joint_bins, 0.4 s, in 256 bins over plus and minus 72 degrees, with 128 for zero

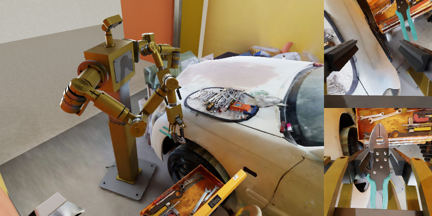R joints -36 85 70 -88 8 130 65, 493 -217 -33, 23 -10 -97, -56 -83 -5, 41. L joints -7 107 -13 -81 -66 103 -52, 399 -28 94, 45 -17 -88, -76 -59 -28, 81. Camera 695 -1069 787, -28 78 -56, 94 34 0

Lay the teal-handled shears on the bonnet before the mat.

142 149 133 158 111 122 163 0 131 129 139 137 132 115 134 227
